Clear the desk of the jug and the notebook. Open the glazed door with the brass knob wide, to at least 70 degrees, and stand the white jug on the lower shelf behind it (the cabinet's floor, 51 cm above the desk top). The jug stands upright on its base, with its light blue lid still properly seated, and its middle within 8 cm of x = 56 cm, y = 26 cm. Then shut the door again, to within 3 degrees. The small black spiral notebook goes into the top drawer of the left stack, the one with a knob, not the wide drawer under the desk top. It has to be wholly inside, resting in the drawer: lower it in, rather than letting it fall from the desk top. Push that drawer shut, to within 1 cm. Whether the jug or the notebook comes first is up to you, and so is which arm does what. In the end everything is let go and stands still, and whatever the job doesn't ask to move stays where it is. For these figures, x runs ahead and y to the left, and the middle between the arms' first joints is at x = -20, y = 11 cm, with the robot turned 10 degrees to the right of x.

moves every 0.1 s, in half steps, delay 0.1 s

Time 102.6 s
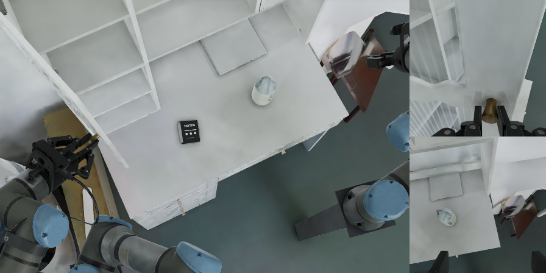C576 R626830393487588545596500527087 L433804326553553566578500438020

L493500496
L495500497
L495500497500502500490
L495500497
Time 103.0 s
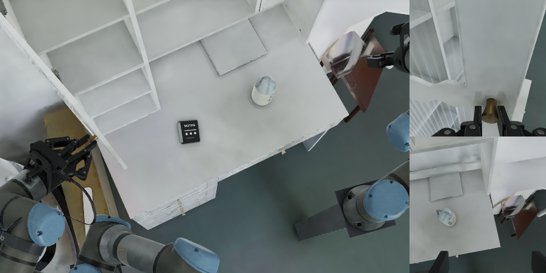C576 R626830393487588545596500527087 L432804325554553566578500437020

L495500497
L495500497
L497500498
hold
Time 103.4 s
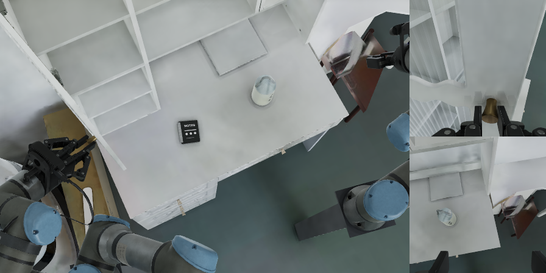C576 R626830393487588545596500527087 L431804325554553565577500436020

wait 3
R495502504
R486510515500496500500
R470522533497492501500
R452540550496484502500
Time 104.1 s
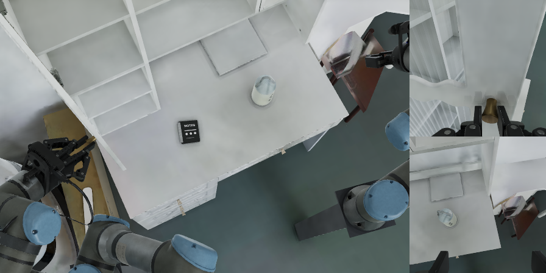C576 R624831395487588545596500528087 L431804325554553565577500436020

R437554566494482501500
R426570579496476502500
R422588590496474502500
R418606595497470505500
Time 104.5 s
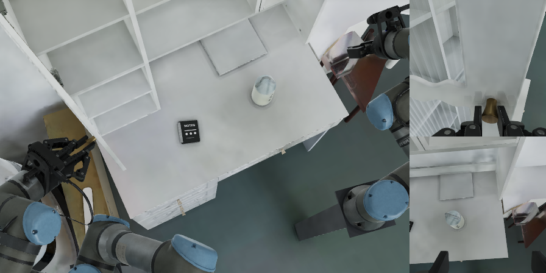C576 R613841407480589540592502540087 L431804325554553565577500436020

R416624599496468507500
R419640598497464508500
R424656594499462509500
R432668585501460510500
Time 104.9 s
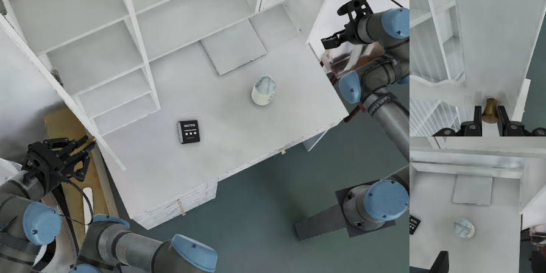C576 R598863425469589534581507558087 L431804325554553565577500436020

R441680574501460510500
R453690560503460514500
R462694545505460515500
R472696525506462516500
